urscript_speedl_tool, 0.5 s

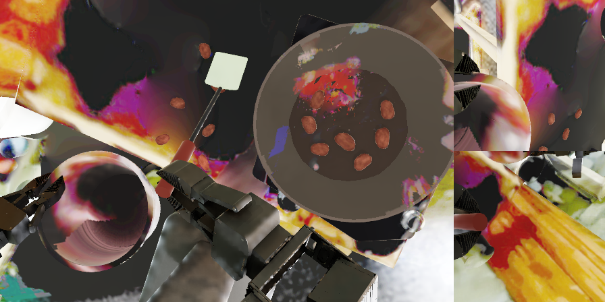R -139 422 -48, -80 34 49, 19 -63 75, 17. L -484 689 -90, 37 74 56, 89 -10 -45, 10. Camera 801, -16 99 -3, 99 16 0

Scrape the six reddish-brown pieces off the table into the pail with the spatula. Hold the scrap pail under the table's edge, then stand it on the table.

speedl(in_tool([-0.035, 0.007, 0.081, 0.21, -0.10, 0.75]), a=5) # right
rq_move(255) # right
speedl(in_tool([-0.176, 0.154, 0.134, 0.16, -0.27, -0.14]), a=5) # left
rq_move(255) # left
